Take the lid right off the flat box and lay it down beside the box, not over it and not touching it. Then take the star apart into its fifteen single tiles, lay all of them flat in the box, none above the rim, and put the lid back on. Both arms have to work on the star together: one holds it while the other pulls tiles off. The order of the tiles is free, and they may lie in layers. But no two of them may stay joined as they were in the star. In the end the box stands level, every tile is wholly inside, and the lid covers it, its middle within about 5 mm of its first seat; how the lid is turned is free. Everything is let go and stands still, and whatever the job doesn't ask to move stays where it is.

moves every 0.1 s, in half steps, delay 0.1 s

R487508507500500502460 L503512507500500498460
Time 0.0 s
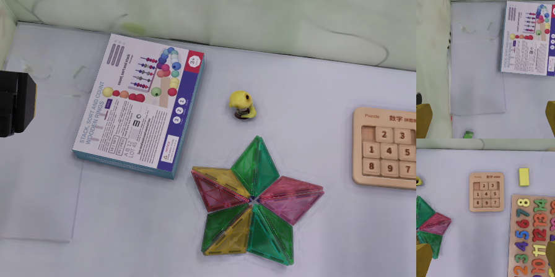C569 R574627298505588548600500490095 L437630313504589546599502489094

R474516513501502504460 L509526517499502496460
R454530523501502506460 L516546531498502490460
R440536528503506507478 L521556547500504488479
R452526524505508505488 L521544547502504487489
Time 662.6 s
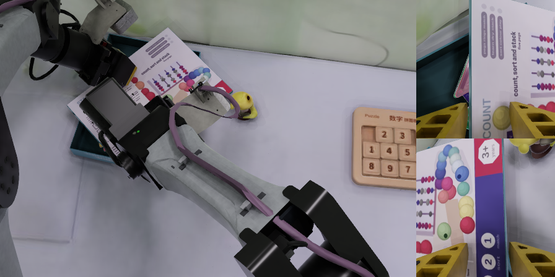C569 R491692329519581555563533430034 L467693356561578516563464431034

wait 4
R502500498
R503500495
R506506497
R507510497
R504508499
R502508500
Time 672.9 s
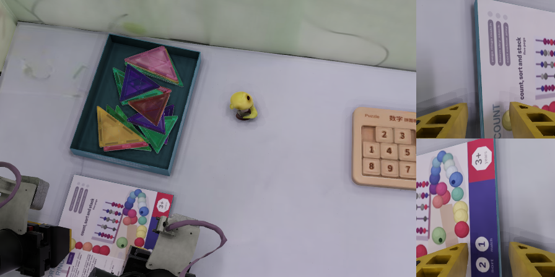C569 R481700279485582555592532478034 L442700288541582540591465478034

hold
R498502500500498502500 L503500495496498501500
R498504498500494502500 L506498489492496502500
R494504499 L510500488492496502500
R491508498498494498500 L514502487493496503500
R495510497497494496500 L512506489493496503500
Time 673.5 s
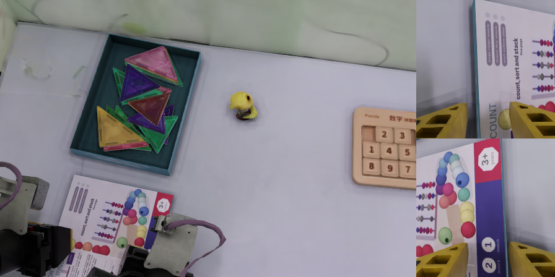C569 R480700279483581556592534479034 L444698288541582541591465479034

R495510497497496496500 L506510487492496502500
R495510497497496496500 L501514485490496502500
R495510497 L501516485490498502500
R497510496 L501514485490498502500
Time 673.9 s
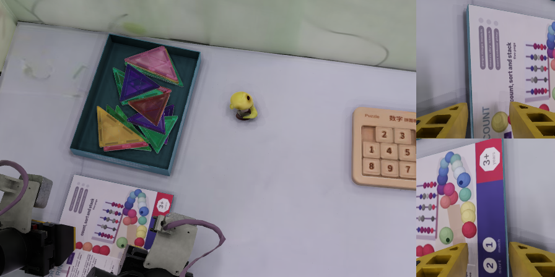C569 R480699279483581556592534480034 L444698288541582541591465479034

R497510496 L499514486493498503500
R497510496 L501512485493498503500
R497510496 L502510489
R499508496 L501504494
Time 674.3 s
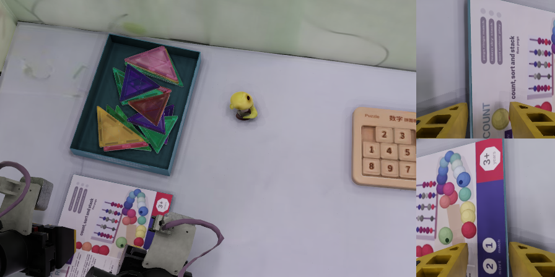C569 R479700279483581556592533480034 L444699286539583539592465482034

R501504496
R500502498
hold
hold
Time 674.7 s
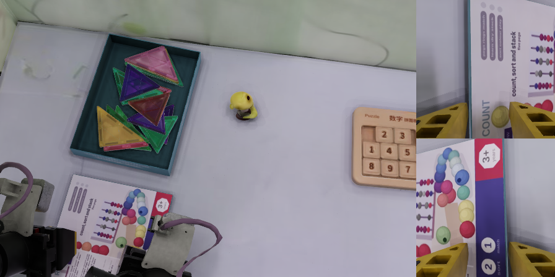C569 R479700279483581556593532481034 L444700286539584538592466482034

hold
R490496500499498504500 L509500496499502496500
R478490502500498508500 L517500491498502492500
R468484502501498514500 L522500488496502489500
R456478504502498520500 L529500482493504485500
R456472506504498520500 L528496484493504485500
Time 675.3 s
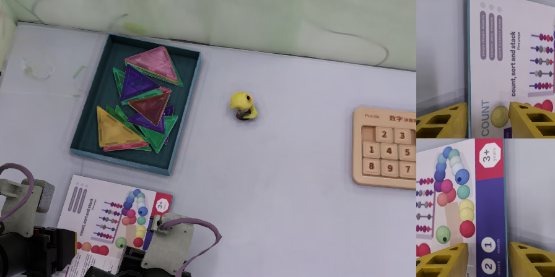C569 R479700279483582555593532481034 L444700286538584539592466482034

R456468506504498520500 L524490489493504485500
R455456509504498520500 L522480490495504487500
R451444510504498520500 L523470491495504487500
R453430509504498522500 L523454491495504487500
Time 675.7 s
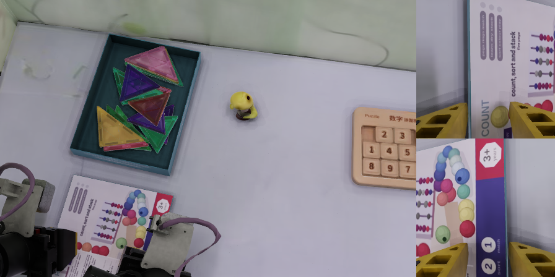C569 R479700279484582554593531481034 L444699286538584538592466482034

R455418509505498524500 L523446491495504485500
R459410508507498523500 L526442487493502485500
R463404509507500523500 L527444482493502483500
R467422508506500521500 L529456480493502483500
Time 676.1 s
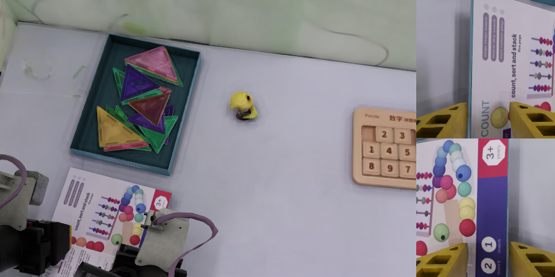C569 R478694279484583553593530481034 L444692287537584540593468481034

R469440506506500521500 L530472476491504483500
R469454506506500521500 L528486476491504483500
R467456508507500523500 L527488481491504483500
R463454509509500525500 L524488487495504485500
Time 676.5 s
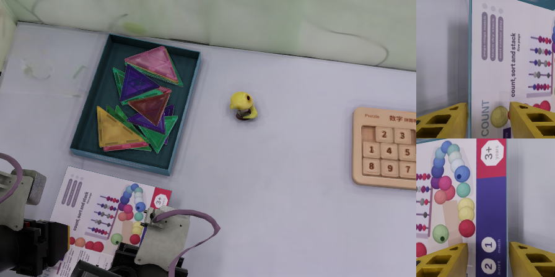C569 R479692278485584553594529481034 L444689286538584538592466482034

R462454512509500525500 L522488490495502485500
R462458512509500525500 L522488490495502487500
R463466511509500523500 L524490487495502485500
R463470511506500521500 L524492485495504485500
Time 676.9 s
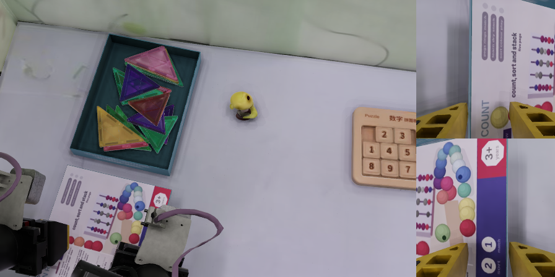C569 R479689279484583553593531481034 L444688286538584539593467482034

R463472511506500521500 L524492485495504485500
R463472509506500519500 L524494485493502485500
R465474509506500519500 L524494485495502485500
R465474509506500519500 L524494485495502485500
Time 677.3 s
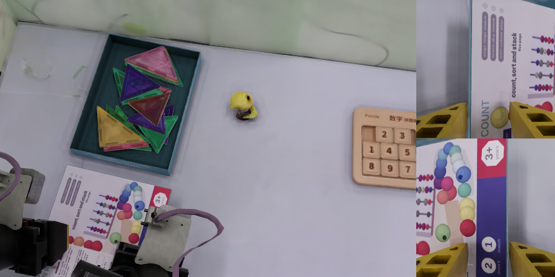C569 R479689279483583553593531481034 L444688286538584539593467482034

R465482511506500519500 L524504487495502487500
R467492510505500517500 L522512488495502487500
R473508509505500517500 L522526486495502487500
R477522507505500517500 L523540483496502489500
R479536508505500515500 L521546484496502489500
R479542508505500513500 L518546488498502490500
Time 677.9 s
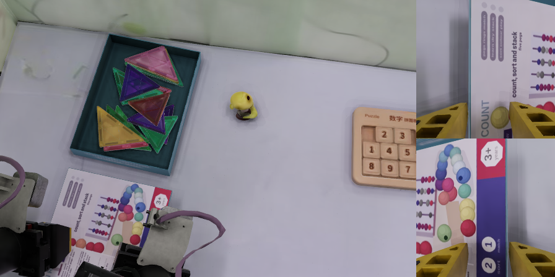C569 R479691278483583554593532481034 L445692285538584539593467482034

R475540509504500511500 L513536495500502492500
R477536509504502511500 L512530498500502492500
R483528509504502509500 L510520500501502494500
R489524508503502507500 L506516501501502494500
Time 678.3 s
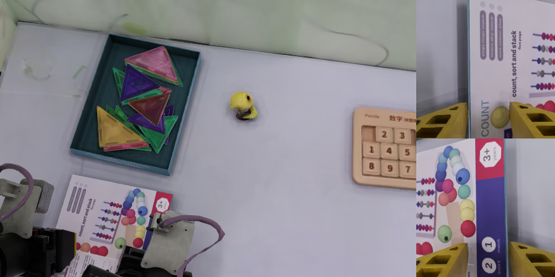C569 R480697278483583554593532481034 L445697285538584539593467482034

R497522505503502506500 L502512502501500496500
R505526503502502502500 L500510502502500498500
R513528502502502498500 L496508503
R519528502501502494500 L493506505504500501500
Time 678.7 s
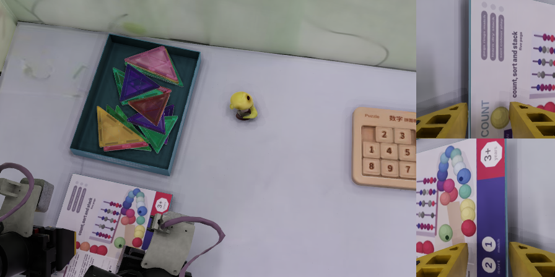C569 R479697279481582554592534481034 L444698286538584539593467482034

R525528501500504490500 L489504508
R529530501500504488500 L490502510
R530528498500504488500 L488502511
R534528497500504488500 L483498516507502503500
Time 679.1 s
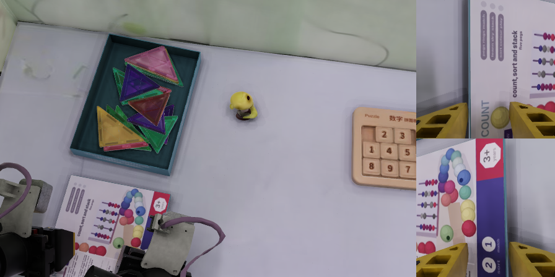C569 R479697279480581555592535481034 L444699285538584538593466483034

R536528499500504488500 L483496518507502503500
R536528499500504488500 L483492520509502504500
R536528497499504486500 L485492519509502504500
R536526497499502486500 L485492517509502506500
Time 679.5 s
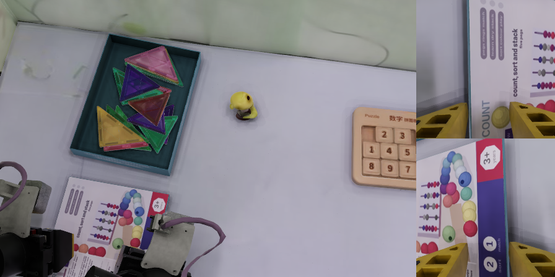C569 R478698279479581555591536481034 L443700285539585536592464484034

R536528497499502486500 L487492517509502506500
R538526497499504484500 L487492519509500504500
R536524495497502484500 L487492517509500504500
R530520496499502486500 L487494515507500505500
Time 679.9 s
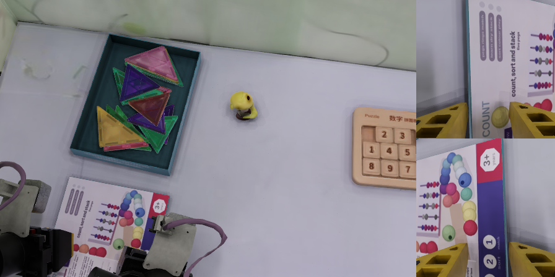C569 R479698279480581555592536481034 L443699285540584537592464483034

R526518497497502486500 L490498512505500505500
R520514498498502490500 L493500507
R512510500498502492500 L496500503
R506506501
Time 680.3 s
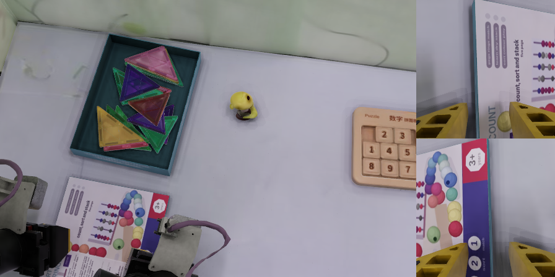C569 R482700278484582555593531481034 L442699287538584539592466482034

R504504501
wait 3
R498486498 L498488500
R496472499 L498474500
R502444498 L500448502
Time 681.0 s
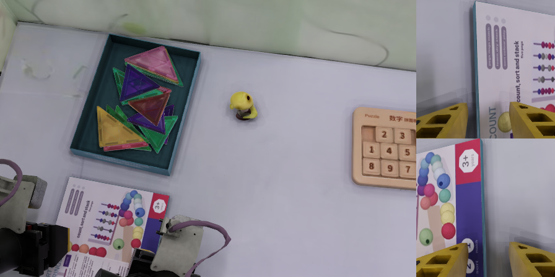C569 R484701278487583554594527480034 L441697288538583540593467481034

R506416499501498506500 L502430500
R530412506501498504500 L508430500493498497500
R551422512498496498500 L515440501489498496500
R562446512494492491500 L516458499487498494500
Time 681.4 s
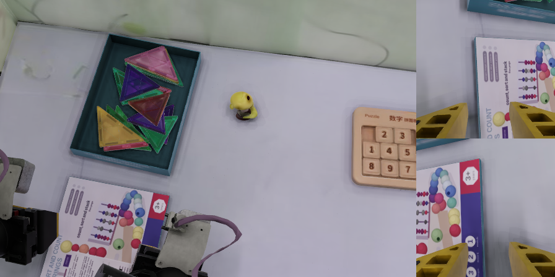C569 R487692279488583555594528479034 L440686291536582544593471479034

R569460507491488485500 L521472504483496497506
R572462504489484486500 L524484510482496501506
R569466501489484486500 L525492511480496504500
R573466500489484486500 L522494520482494510506
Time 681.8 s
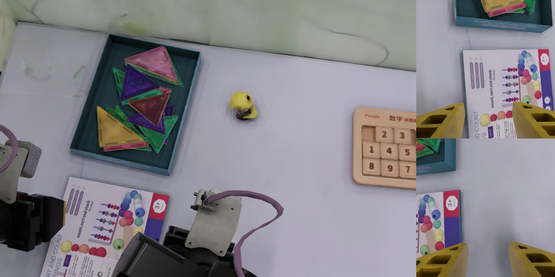C569 R499684283493585553595521478034 L444680294537584540593470477039

R575470498487482484500 L522494530480492512506
R571472498487482484500 L523494532482492514500
R569470501487482486500 L523492542483490518506
R567466501489480486500 L524492550483488520506
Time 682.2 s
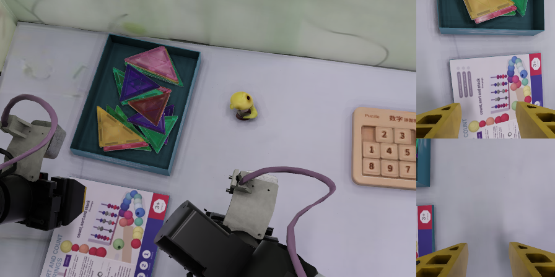C569 R512680286500587549597512479034 L450678298534589531593473476046

R560462503490482490500 L524494550483490520500
R558456507492480491500 L527496554482490522506
R557452509492480491500 L529496553480490524506
R555454510494480491500 L530498549480492524500
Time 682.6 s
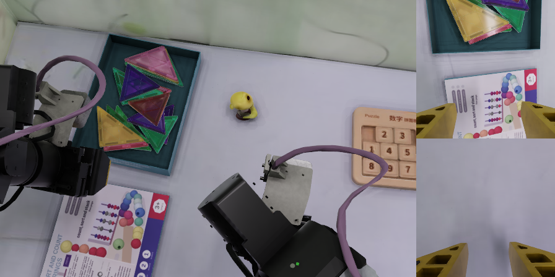C569 R525676288507590543598502481034 L457676308526593524595479476054

R527464503495482497500 L532500549479492527500
R504476497498482500500 L529502545479492527500
R489482496501486504500 L523504534480492524500
R485482499503490507500 L515508526480492522500
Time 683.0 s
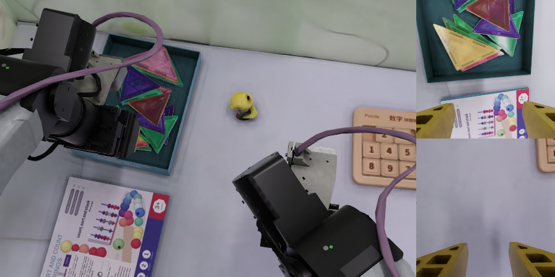C569 R532673289511591540599495485034 L465674319517597517596487476056

R484482501504492509500 L509510515480492522500
R482480501504492509500 L509512515481494520500
R484482503506494509500 L506512509483496518500
R488486502503496507500 L502514502485496517500
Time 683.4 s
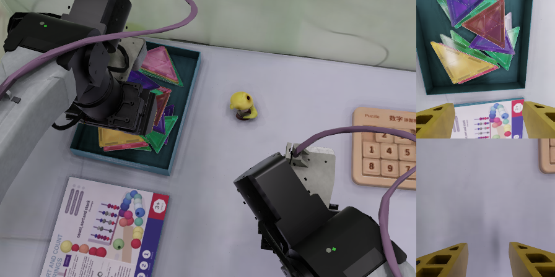C569 R531672289508591541599497488034 L470674325510599511597493477056

R492494502 L500514500487496515500
R494498503 L500514500489496514500
R496500503 L500514502488496512500
L500514502488496512500
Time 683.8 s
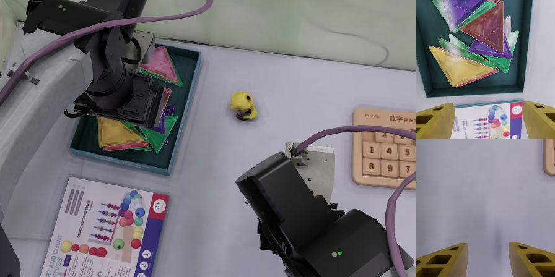C569 R530671289506591541599499489034 L471674327507599508597495477056

L502516502488498512500
L500516498490498512500
L495514493490496512500
L492514489492496510500
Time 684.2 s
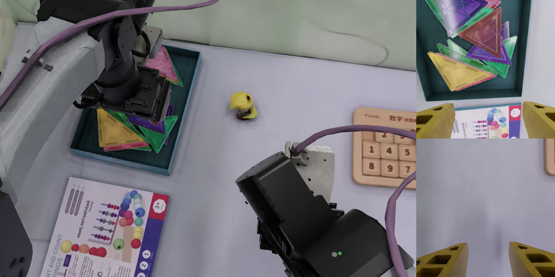C569 R530671289505591541599499489034 L473674328505600506597497477056

L490512492494496509500
L492512491493496507500
L492512491493496507500
L493512493493498507500
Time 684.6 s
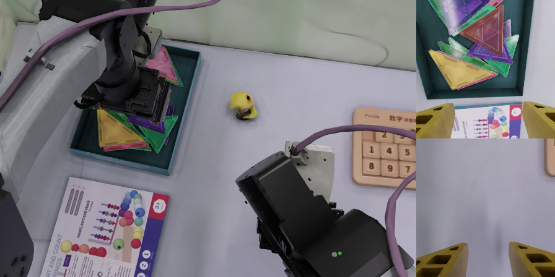C569 R530671289505591542599499489034 L473674328503600505597498478056

L495508495495498505500
L498504498
hold
hold
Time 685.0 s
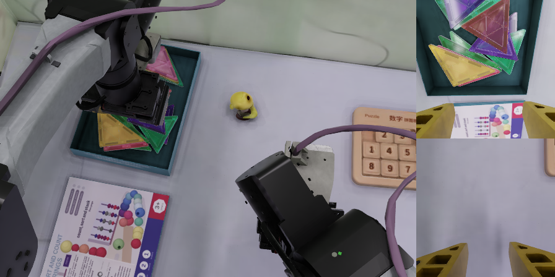C569 R530671289505591542599499489034 L472676327501600502598500479056

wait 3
L502500502504508501500
L504500501507514503500
L505502503511522504495
L505504503513526506495
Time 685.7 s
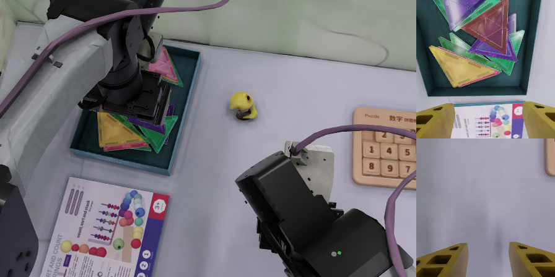C569 R530671289505591541599499489034 L472676327500600504597501477055

L503504504514530508492
L501498506518532507495
L503496507522536506493
L502496508524538508495
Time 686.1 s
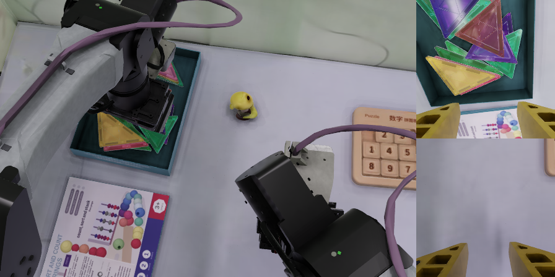C569 R530671289505591541599499489034 L473679327496600507593506464046

L504496511526542507492
L507496515528544509495
L507498517528546509493
L508500519530548508495
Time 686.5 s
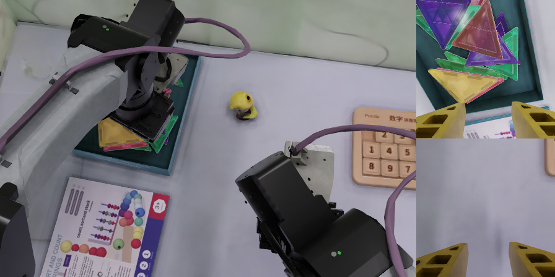C569 R530671289505591541599499489034 L474681327494599515585513448037

L508500521532550508492
L510500522533552510495
L513498524534552510493
L515498526534552510495
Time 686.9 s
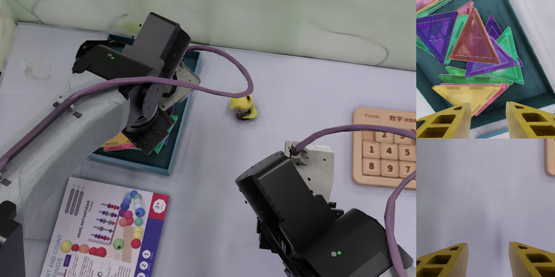C569 R530671289505591541599499489034 L475685327493596527567524430026

L513498526532550508494
L514496528532548508500
L514494528532546506500
L515494526532546506500
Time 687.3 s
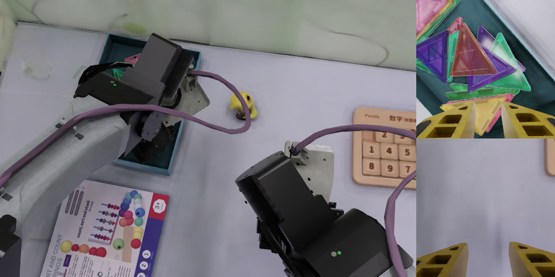C569 R530671289505591541599499489034 L476689328495593537549534420021

L517492523531542504500
L517490523529540504500
L517490523529536502500
L515490524527534503500
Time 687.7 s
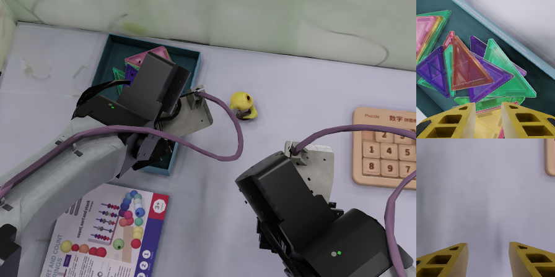C569 R530671289505591541599499489034 L477691328499590543534541415021

L514490522527532501500
L514490522525530501500
L514484520522524498500
L514480518518516497500
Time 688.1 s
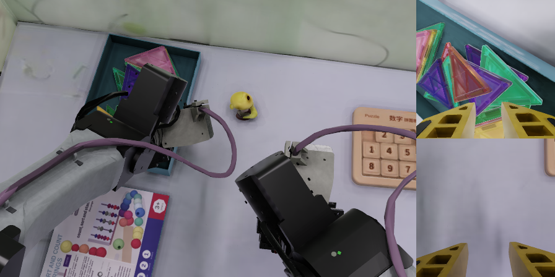C569 R530671289505591541599499489034 L477694329502587549520547414021

L511478514515510495500
L508478511513506493500
L508480509511506494500
L505482507509504494500
